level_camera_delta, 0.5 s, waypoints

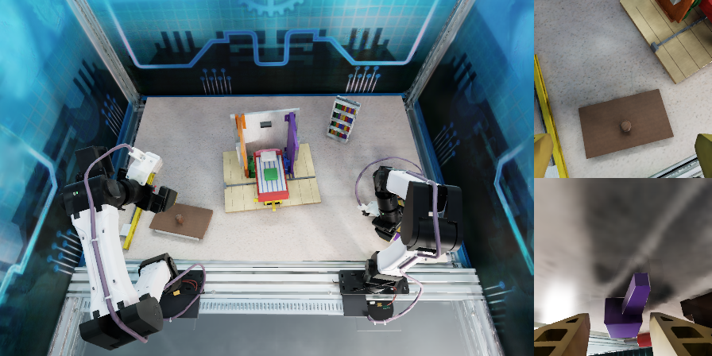R 389 922 299, 35 87 -35, 72 -1 69, 35. L -310 691 353, 25 82 51, 90 -1 -43, 92. Camera 942, -2 88 48, 100 2 0

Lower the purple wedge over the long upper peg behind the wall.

R500506503499500500501 L500500500500500500501
